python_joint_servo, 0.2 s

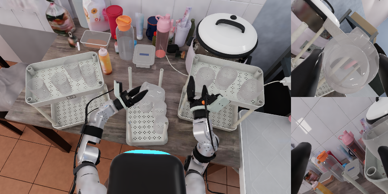R joints -43 -20 -24 -29 83 45 -53, 379 -192 356, 99 -3 14, 8 -72 -68, 76. L joints -52 26 -14 31 -76 29 -38, 410 4 267, 48 -85 21, -71 -24 66, 59. Camera -4 6 907, 51 -1 -86, 1 -100 2
right.servo_j([-0.744, -0.357, -0.426, -0.506, 1.457, 0.786, -0.920])
right.gripper.move(0.076)
left.servo_j([-0.908, 0.450, -0.249, 0.550, -1.328, 0.511, -0.657])
left.gripper.move(0.059)

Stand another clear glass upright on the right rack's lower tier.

right.servo_j([-0.673, -0.225, -0.434, -0.562, 1.564, 0.744, -0.829])
right.gripper.move(0.078)
left.servo_j([-0.916, 0.347, -0.129, 0.550, -1.484, 0.488, -0.583])
left.gripper.move(0.044)
